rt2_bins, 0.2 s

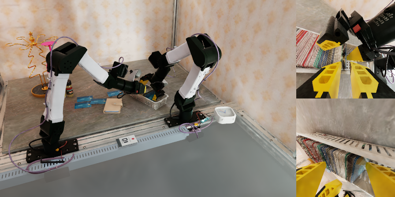R 234 -202 48, 34 34 -88, -81 -37 -46, 90. L 211 -161 78, 15 -86 -49, -83 -38 41, 19. Camera -795 183 694, 79 -29 -53, -35 -94 0

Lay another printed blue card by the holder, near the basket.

0 130 128 134 130 124 128 23 127 129 124 129 129 129 207
